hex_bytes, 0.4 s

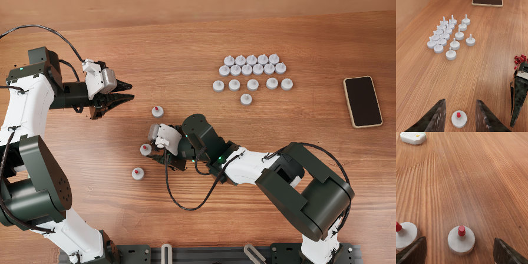R -136 847 250, -86 47 19, 22 0 98, 56. L -185 724 348, 87 43 25, 25 4 -97, 26. Camera 911, -2 95 32, 100 3 0

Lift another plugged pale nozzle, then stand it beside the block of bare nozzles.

7FA7FF8038008077F862F7FA7FD7F580C7FE807B6D
